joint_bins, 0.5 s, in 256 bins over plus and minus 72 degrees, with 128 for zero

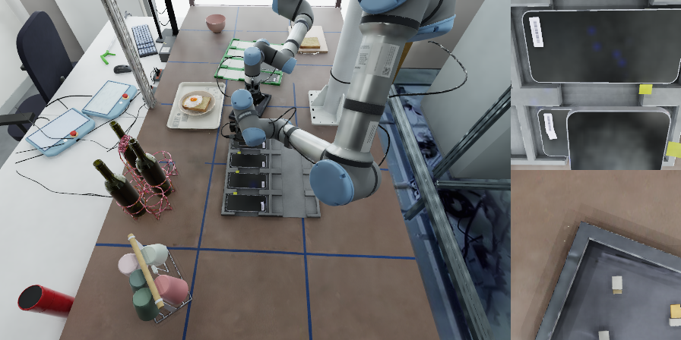R joints 26 -36 70 -82 107 -21, 430 27 18, 0 0 -100, 100 5 0, 7. L joints -43 -105 -95 -130 -128 -159, 443 279 86, -1 -35 -94, 100 -1 -1, 76. Camera 369 1127 995, 3 -58 -82, -100 -4 -1

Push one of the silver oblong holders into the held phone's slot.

128 128 129 128 128 128 18 128 128 128 128 128 128 105
